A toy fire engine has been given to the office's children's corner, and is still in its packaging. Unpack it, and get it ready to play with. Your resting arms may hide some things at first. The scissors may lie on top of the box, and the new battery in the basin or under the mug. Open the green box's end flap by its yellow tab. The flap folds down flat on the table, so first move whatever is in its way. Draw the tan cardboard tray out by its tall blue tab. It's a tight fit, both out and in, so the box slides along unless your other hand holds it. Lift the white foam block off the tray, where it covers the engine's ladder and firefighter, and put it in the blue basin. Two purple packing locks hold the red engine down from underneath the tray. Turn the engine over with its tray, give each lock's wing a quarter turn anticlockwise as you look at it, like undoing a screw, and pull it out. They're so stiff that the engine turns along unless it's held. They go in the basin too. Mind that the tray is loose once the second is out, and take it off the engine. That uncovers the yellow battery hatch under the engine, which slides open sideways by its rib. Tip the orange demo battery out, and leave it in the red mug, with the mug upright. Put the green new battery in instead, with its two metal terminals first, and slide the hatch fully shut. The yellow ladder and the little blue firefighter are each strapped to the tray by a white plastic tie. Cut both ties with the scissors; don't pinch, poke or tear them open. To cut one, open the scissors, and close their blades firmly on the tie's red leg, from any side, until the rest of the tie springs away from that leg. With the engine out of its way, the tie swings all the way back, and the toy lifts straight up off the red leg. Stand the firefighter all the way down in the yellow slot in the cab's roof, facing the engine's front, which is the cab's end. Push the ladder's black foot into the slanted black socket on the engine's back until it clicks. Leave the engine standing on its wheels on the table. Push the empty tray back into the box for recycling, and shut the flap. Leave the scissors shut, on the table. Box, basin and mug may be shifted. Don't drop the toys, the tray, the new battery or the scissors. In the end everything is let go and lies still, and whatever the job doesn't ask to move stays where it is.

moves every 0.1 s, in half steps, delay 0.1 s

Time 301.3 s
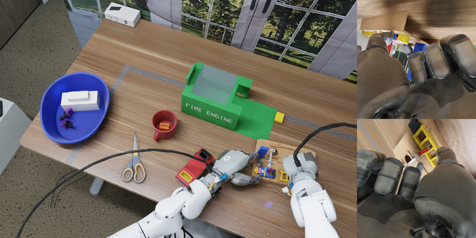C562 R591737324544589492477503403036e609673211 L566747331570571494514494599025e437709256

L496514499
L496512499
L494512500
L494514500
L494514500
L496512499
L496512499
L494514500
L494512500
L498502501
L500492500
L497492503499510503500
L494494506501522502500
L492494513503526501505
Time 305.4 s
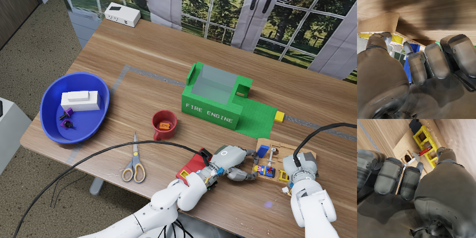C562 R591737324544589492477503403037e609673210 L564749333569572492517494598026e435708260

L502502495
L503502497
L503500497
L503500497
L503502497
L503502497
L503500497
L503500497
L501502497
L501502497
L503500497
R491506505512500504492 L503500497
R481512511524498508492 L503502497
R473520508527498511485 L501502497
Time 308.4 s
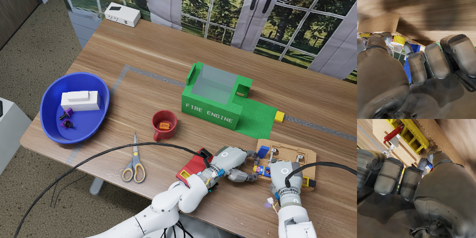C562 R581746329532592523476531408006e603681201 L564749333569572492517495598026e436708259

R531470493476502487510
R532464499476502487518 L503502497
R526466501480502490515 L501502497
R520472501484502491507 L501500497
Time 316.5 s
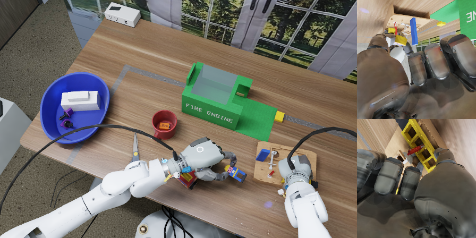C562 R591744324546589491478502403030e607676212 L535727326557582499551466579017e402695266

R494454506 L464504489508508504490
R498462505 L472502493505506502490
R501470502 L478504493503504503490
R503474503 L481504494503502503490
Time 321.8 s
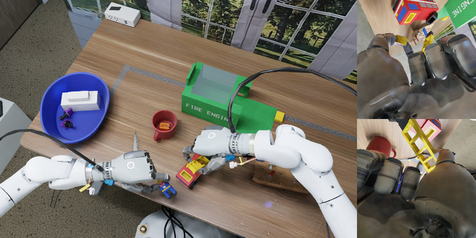C562 R512715326482598488570504429030e596675249 L486725315551586510574451546016e377667259

R489512510493494505490
R492510507492496503490
R492510507492496503490
R490510508495496504490
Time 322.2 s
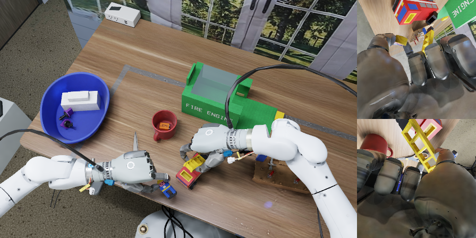C562 R510716328479596482572503431030e593674254 L486725315551586510574451546016e377667259

R491510510495496504490
R494506506
hold
hold
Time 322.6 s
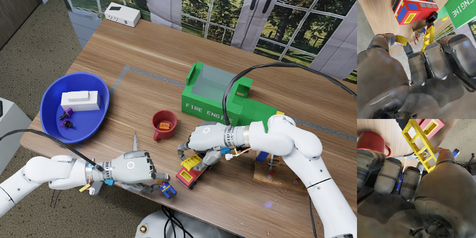C562 R509718329478595480573503432030e590674257 L486725315551586510574451546016e377667259

hold
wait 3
R506510504
R512520510501500496490
R514520514
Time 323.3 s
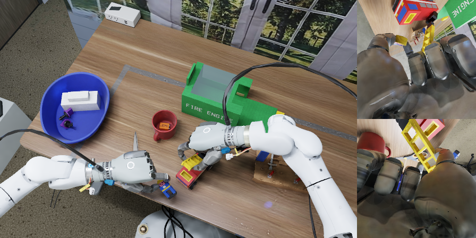C562 R510720330479596480574502432030e590674257 L486725315551586510574451546016e377667259

R511514513
R511514513
R511516513
R510514511
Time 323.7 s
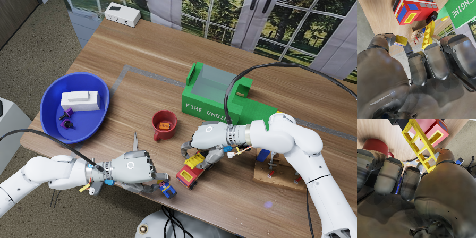C562 R512723332480596480574501433030e588673259 L486725315551586510574451546016e377667259

R510512509
R508512510
R505508507
R506510506
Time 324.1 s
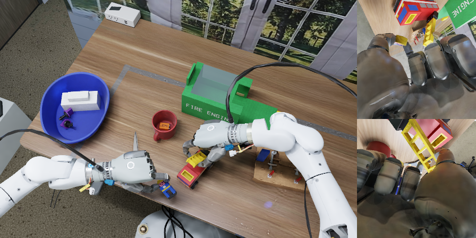C562 R513724334479596480574502433030e587673261 L486725315551586510574451546016e377667259

R508514506
R510514505
R508510504
R504508501
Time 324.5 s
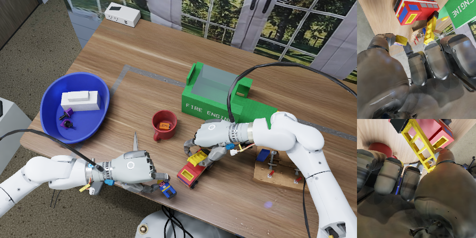C562 R514725335479596480574502433030e586672262 L486725315551586510574451546016e377667259

R504508499
R504508499
R504508499
R504508499
R504508499
R504508499
R504508499
R504508499
R504508499
R504506499
R504506499
R507510502497500499490
R510512505496498499490
R511516507
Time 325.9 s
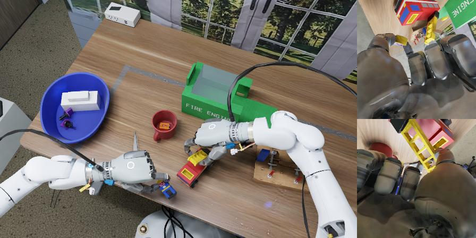C562 R514725336479596480575503434030e585671263 L486725315551586510574451546016e377667259

R513518506496500499490
R511516502
R513516500
R511516496
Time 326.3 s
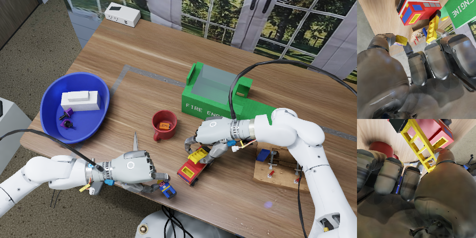C562 R514725337477595479575504434030e582670266 L486725315551586510574451546016e377667259

R509516497
R509516497
R511516496
R511516496
R511516496
R511516496
R509516497
R509516497
R511516496
R511516496
R506512494501500496490
R502508489502500495490
R501502485
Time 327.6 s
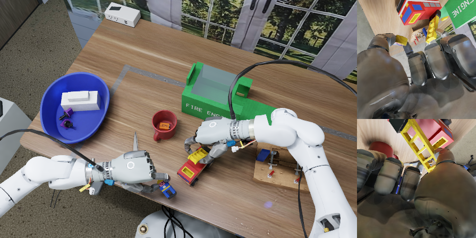C562 R514725336478596480575503434030e583670265 L486725315551586510574451546016e377667259

R496496484
R496496489
R495498493
hold
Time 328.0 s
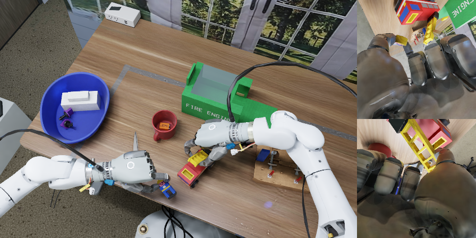C562 R514725335480596480575502434030e585672263 L486725315551586510574451546016e377667259

hold
hold
R496496495501500502514 L512490504512510504490
R495492493500500500513 L523482511524520508490
R496468495500500500511 L531472514531526508490
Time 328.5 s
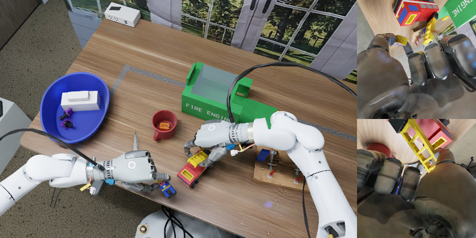C562 R514725334480596479575501434035e586672262 L488725316548587514578451538016e377667262

R496446499 L533472514531526508490
R501450502497512510500 L532476512529526509490e518508545
R504462501493524517500 L532476512529528509490e523512545
R511482490490528520500 L531474514528526507490
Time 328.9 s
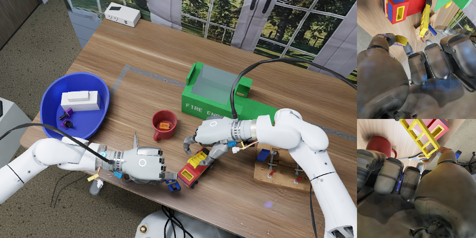C562 R514717334473594479568503427037e591673257 L493722319545586523587452512016e380666271

R511488483490526520500 L531474516528526507490
R516494479492526520500 L529478511529528509490
R520498478492528520500 L529480511529528509490
R522504473490528520500 L529482509528528507490
